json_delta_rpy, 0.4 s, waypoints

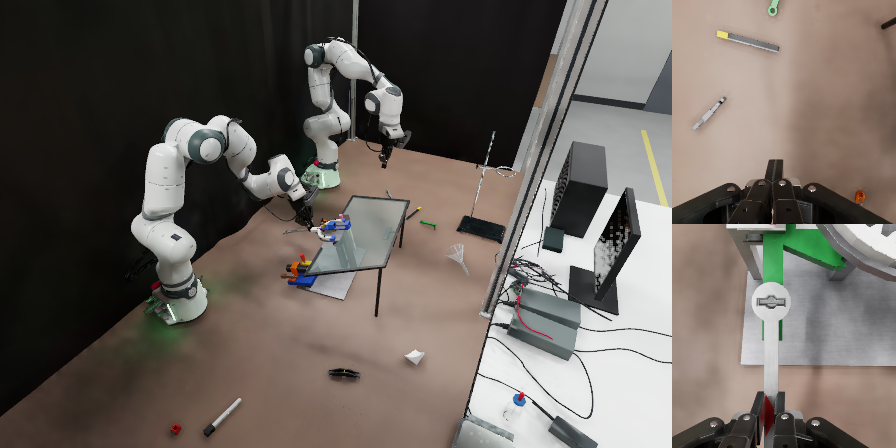R 203 24 104, 38 6 -92, 16 -99 0, 12. L 381 401 281, -5 1 -100, 4 -100 -2, 1. Camera 954 -1103 1122, -39 70 -60, 88 48 0

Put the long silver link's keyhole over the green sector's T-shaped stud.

{"right": {"position": {"x": -0.4, "y": 1.4, "z": 3.4}, "rotation": {"roll": -0.7, "pitch": 4.5, "yaw": -0.5}, "grip": 0.00}, "left": {"position": {"x": 0.1, "y": 0.0, "z": 0.0}}}
